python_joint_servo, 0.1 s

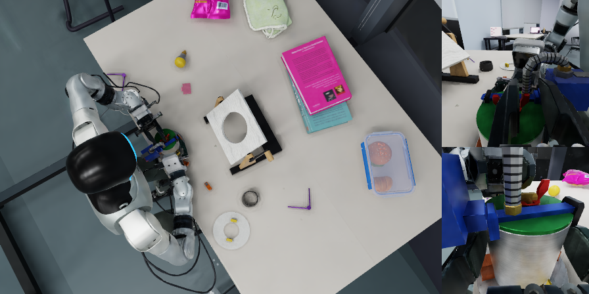R joints -19 -29 61 -2 20 -20 17, 168 91 56, 21 98 0, 98 -21 1, 71. L joints -24 76 -77 -1 -68 -63 -57, 151 86 107, 5 -99 10, -100 -5 0, 20. Camera 157 -260 1229, 12 20 -97, 85 -53 0
right.servo_j([-0.337, -0.502, 1.057, -0.040, 0.354, -0.352, 0.299])
right.gripper.move(0.071)
left.servo_j([-0.424, 1.332, -1.346, -0.021, -1.182, -1.108, -0.993])
left.gripper.move(0.020)

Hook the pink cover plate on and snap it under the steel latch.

right.gripper.move(0.058)
left.servo_j([-0.391, 1.352, -1.340, 0.053, -1.374, -1.160, -1.208])
